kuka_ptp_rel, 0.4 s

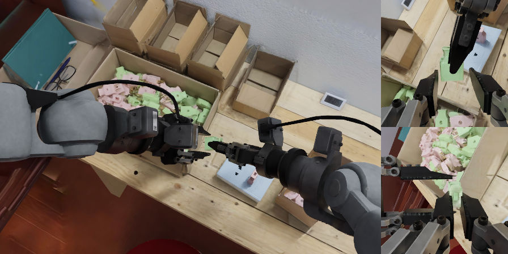R joints 14 71 -91 54 124 -22 -31, 593 90 137, 11 81 -57, 47 -55 -69, 12. L joints -18 -44 87 -86 -59 8 7, 588 105 135, 47 -50 -73, -86 -44 -25, 36. Camera 318 3 837, 38 19 -91, 45 -89 0

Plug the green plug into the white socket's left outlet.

R: PTP_REL {A1 0.11, A2 -0.08, A3 0.04, A4 0.22, A5 0.09, A6 -0.02, A7 0.21}
R: GRIP(0.0)
L: PTP_REL {A1 -2.11, A2 3.61, A3 0.33, A4 -3.90, A5 0.40, A6 1.09, A7 0.56}
L: GRIP(37.0)
